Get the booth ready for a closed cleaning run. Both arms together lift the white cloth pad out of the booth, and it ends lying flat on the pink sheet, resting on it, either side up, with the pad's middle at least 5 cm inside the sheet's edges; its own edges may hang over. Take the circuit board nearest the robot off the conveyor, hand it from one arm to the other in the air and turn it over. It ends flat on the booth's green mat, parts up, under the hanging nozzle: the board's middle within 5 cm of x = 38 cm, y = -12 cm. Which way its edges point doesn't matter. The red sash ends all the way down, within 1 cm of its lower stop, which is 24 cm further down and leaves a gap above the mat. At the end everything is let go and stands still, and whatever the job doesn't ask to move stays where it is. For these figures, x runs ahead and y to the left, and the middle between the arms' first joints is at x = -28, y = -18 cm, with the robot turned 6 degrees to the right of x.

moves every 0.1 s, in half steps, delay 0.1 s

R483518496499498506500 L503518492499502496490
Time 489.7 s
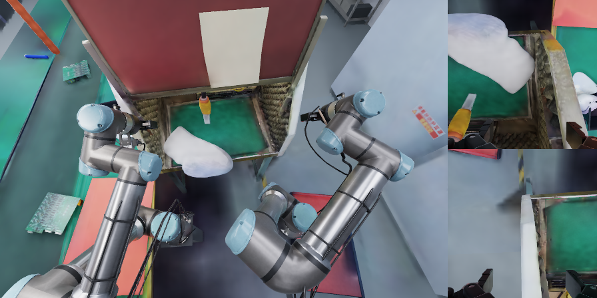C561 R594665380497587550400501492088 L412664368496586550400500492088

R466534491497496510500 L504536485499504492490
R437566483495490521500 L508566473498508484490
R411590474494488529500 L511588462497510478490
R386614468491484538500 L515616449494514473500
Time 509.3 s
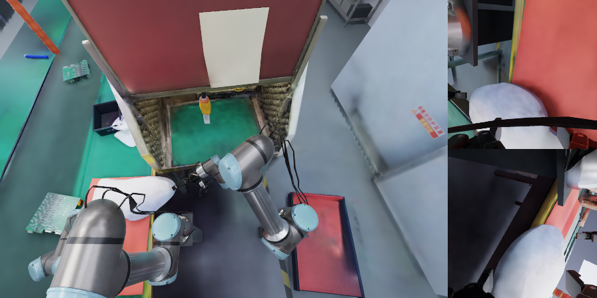C561 R426763330418544465477417450088 L361752279540574554422559479070

R551414519 L382396519464544570500
R536438511 L374404520464544574500
R523460507 L370410521464544576500
R512478502 L363426518467540579500
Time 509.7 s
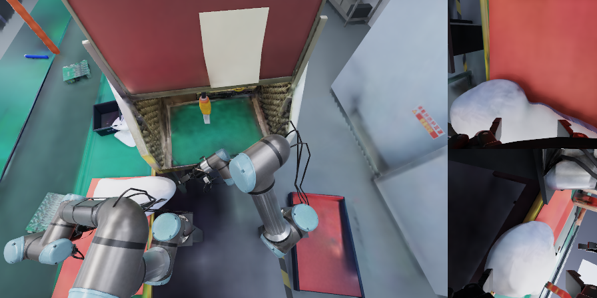C561 R432753333418544465477417450088 L348740281525590536406532488070

R506490499 L359440514471536583500
R504496499 L354466509478530586500
L353488503484526587500
L358514498492520584500
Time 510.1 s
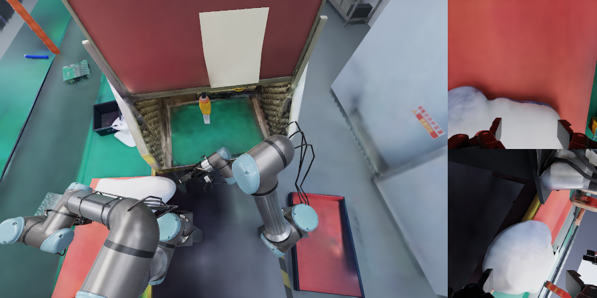C561 R433751333418544465477417450088 L331733283497597523400497501070

L364530493499516581500
L373542490503514576500
L381548487506512572500
L395556485508510568500
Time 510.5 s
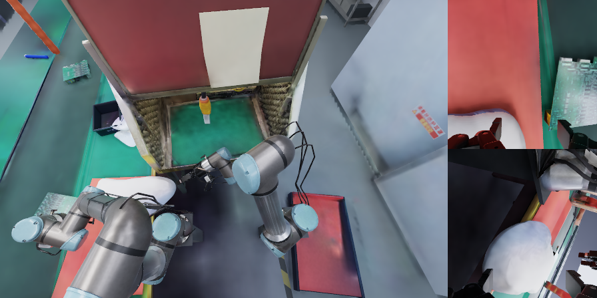C561 R434751333418544464477417450088 L313735283466591523407463509070

L405566487507508562500
L426578492506506554500
L443590498505506546500
L462584501505504534500
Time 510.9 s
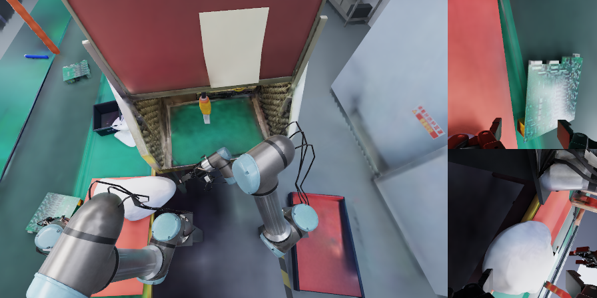C561 R434751333418544464477417450088 L301743282444579527421440511070

L474576502504502526500
L486554502502502516500
L492536501501500510500
L496522501
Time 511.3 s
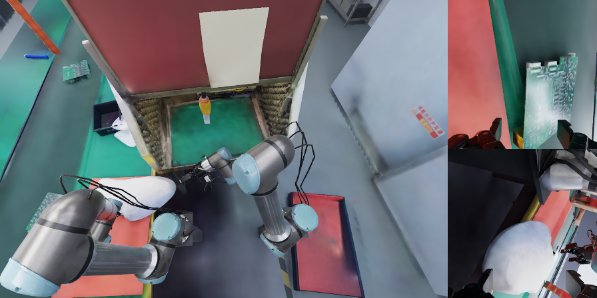C561 R434751333418544464477417450088 L297752282436571529429431511070

L500512498
L500508498
L502504500
hold
